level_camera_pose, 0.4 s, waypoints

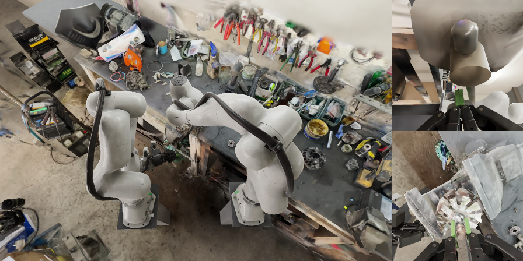R -70 1009 581, 0 100 0, 86 0 51, 16. L -96 1141 440, 95 -3 30, -8 -98 16, 0. Camera 1207, 0 89 46, 100 0 0
R482752395500600500586500551016 L476785360595497530492402516000

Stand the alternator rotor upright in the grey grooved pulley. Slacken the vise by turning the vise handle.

R482752395500600500586500551000 L476783360595495530490402515000
